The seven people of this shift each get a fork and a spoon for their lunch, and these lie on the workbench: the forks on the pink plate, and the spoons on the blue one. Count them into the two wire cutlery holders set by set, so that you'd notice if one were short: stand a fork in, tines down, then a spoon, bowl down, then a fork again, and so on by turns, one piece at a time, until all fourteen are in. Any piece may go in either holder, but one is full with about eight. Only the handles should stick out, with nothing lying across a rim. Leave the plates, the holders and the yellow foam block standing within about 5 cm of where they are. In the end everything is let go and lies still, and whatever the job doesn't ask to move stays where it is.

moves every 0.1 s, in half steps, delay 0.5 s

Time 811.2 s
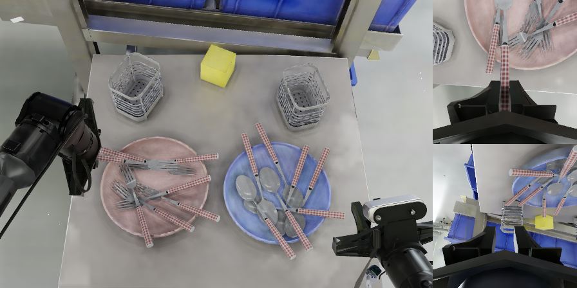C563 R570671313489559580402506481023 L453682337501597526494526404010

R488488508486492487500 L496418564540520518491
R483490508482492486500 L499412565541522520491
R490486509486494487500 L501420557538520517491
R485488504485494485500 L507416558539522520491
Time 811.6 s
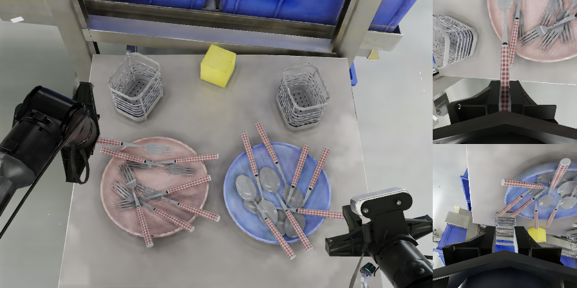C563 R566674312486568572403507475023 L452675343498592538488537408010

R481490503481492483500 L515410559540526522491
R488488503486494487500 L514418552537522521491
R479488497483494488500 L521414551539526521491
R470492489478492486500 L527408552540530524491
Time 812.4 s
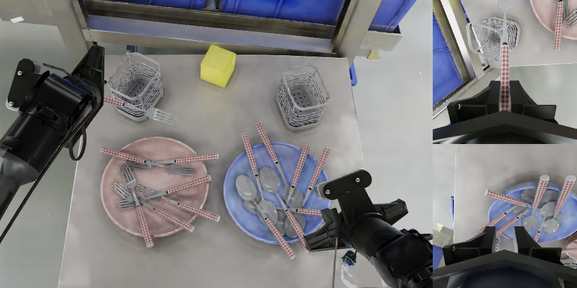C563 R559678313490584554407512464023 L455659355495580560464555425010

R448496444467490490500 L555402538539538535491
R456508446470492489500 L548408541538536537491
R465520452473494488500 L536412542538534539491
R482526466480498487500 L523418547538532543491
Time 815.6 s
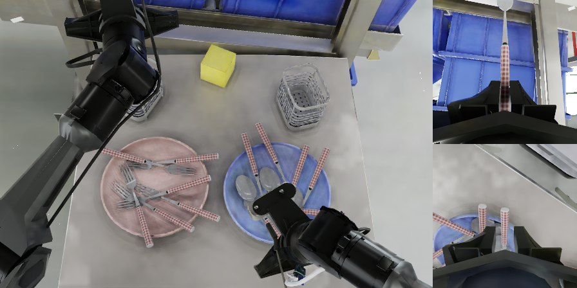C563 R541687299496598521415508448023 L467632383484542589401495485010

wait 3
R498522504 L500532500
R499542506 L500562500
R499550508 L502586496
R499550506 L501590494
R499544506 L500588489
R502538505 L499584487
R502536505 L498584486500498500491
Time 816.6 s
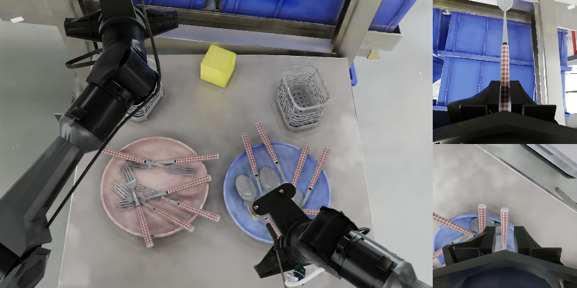C563 R541689299496598521415508448023 L467636383484542589401494485010

R502530505 L498568486
R503528503 L496558485
R503528503 L493552486
R504528502 L490540487498494504491
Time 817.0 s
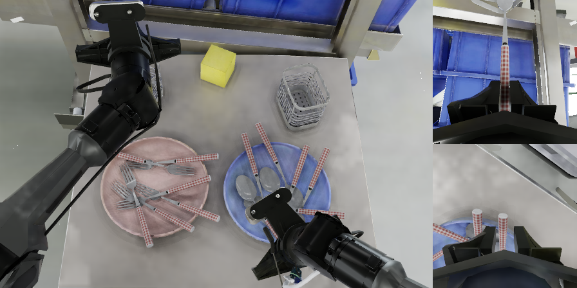C563 R540695300496598521415508447023 L468651383485542589401494486010

R504526502 L487526490498492504491
R504520502 L484518491498490504523
R504516502 L484516493498490504523
R504512502500504500478 L485508480498490505517
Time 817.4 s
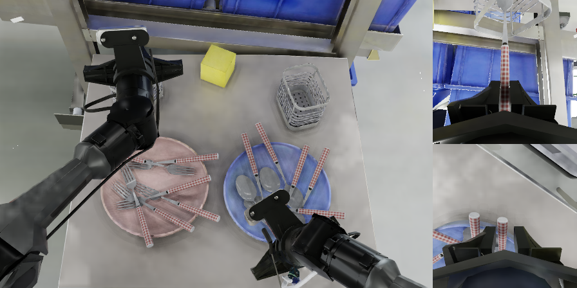C563 R540698300496598521415508447023 L469661381488542590401496489010

R504512500500504500478 L488500468496490505500
R503512499498502499490 L488484453496490505500
R503510499498502499490 L486468443498488505500
R503486497493502495490 L476478430488484501500
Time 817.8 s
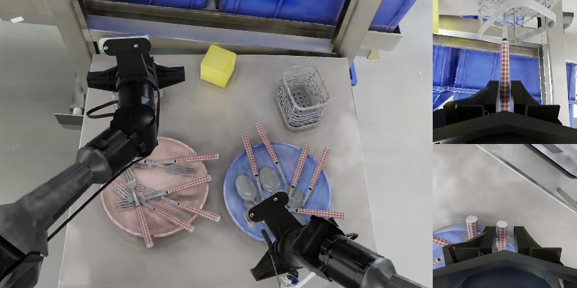C563 R540700301496598522415508447017 L470663381489541590401497490031

R505462498490502493490 L469492421480480496500
R505436504488496493490 L466520424473480492505
R500416509492490494490 L467538431470480493505
R498422510493488497490 L472546446471484496500
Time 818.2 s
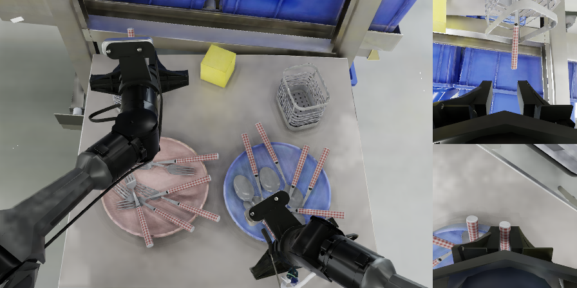C563 R540700301496597522415508449011 L473659376491540591400498492032

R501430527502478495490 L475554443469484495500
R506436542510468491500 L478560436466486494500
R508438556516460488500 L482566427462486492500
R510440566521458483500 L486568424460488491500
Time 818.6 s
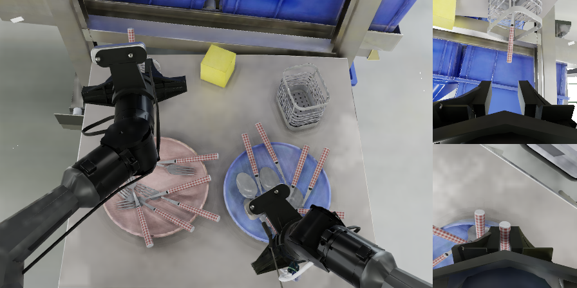C563 R541693302499598518415509447011 L471656366490548587401504486036

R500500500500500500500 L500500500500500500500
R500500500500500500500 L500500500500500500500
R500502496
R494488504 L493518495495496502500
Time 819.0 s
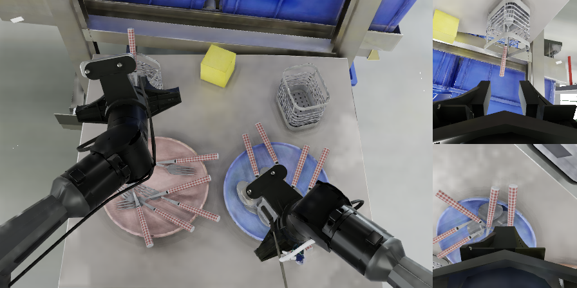C563 R540683308499598522424514436000 L469660358489559580402509480036

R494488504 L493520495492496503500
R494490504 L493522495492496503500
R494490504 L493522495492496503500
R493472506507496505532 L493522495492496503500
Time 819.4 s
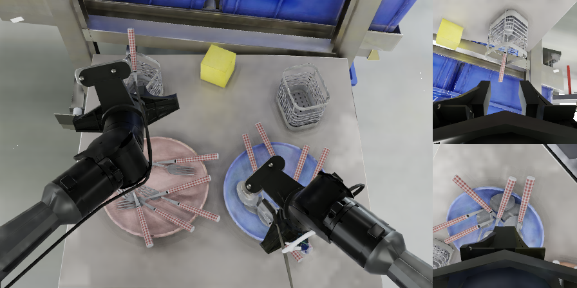C563 R541682311501597524427517434000 L470659356492560579402511481036

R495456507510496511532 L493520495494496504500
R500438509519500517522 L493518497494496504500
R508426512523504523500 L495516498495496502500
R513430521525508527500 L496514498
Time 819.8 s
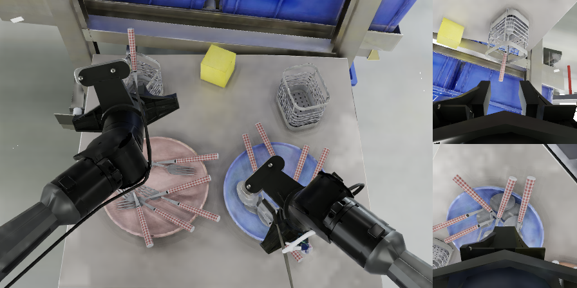C563 R541682311501597524428517433005 L470659356492561579403512481036

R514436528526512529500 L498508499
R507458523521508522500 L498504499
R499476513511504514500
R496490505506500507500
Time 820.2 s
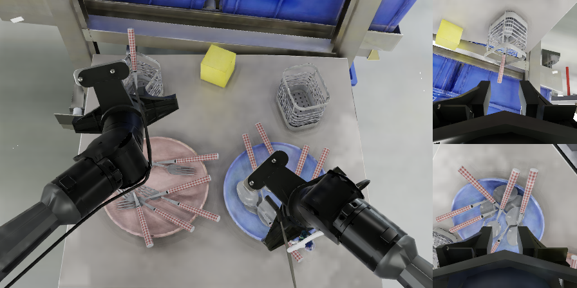C563 R541675312495595531427518434032 L469660356491562578403511480036

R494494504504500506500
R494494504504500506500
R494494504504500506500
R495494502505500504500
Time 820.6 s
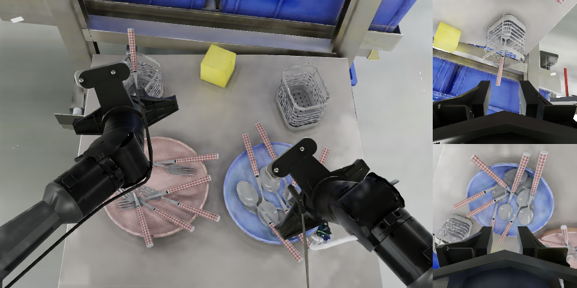C563 R544667316488591541422516440032 L469661356490563577403511479036

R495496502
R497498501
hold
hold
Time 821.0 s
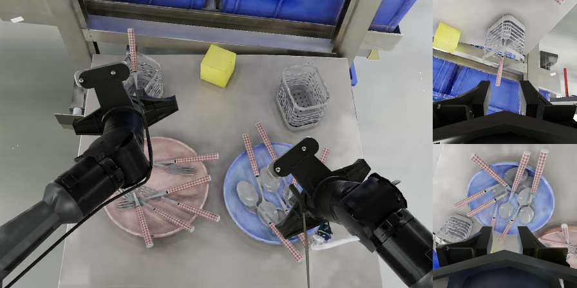C563 R544667316487590541422516440032 L469661356490563577403511479036

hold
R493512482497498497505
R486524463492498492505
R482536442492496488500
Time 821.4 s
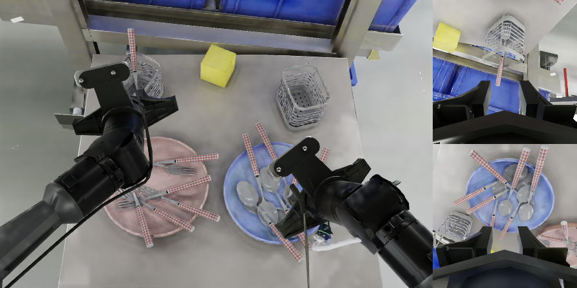C563 R543667316486589542422516440032 L469661355490563577403510479036

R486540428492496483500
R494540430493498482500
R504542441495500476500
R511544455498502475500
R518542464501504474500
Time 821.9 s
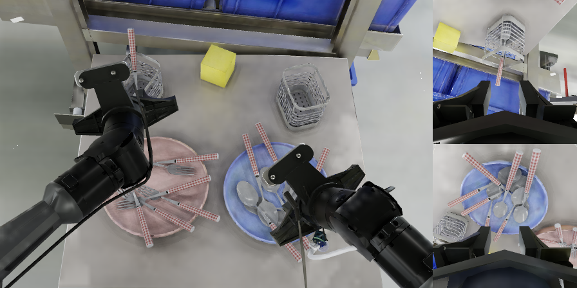C563 R540669311486590540423516438036 L469661355490563577403510479036

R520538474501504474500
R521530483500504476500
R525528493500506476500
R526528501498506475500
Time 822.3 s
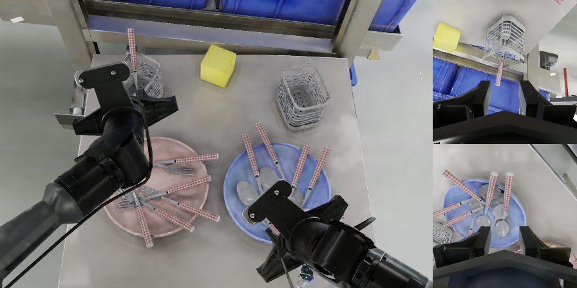C563 R537676300491592538427520435036 L469661355490563577403510479036

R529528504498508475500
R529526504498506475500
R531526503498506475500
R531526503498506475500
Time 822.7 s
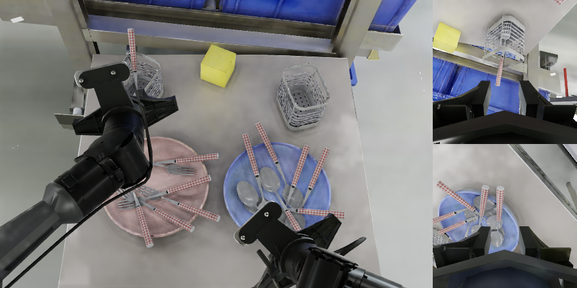C563 R537680296497592538428524435036 L469661355490563577403510479036

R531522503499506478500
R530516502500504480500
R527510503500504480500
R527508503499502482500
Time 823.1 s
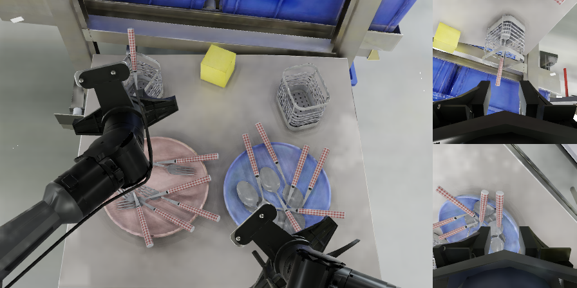C563 R537683296502593537427527437036 L469661355490563577403510479036

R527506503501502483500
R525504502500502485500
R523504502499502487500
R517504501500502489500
